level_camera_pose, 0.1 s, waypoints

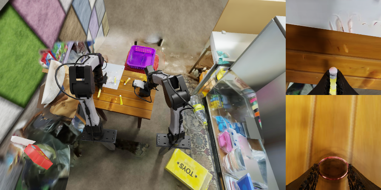R 4 939 496, -48 88 -5, 13 12 98, 41. L -271 904 518, -7 96 -25, 100 5 -8, 11. Camera 949, 2 89 46, 100 -2 0
R501735374452588495513512598041 L432726379493596475600505492011

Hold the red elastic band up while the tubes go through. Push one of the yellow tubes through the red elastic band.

R499728379436577503509504600034 L438723380501597474599502513000
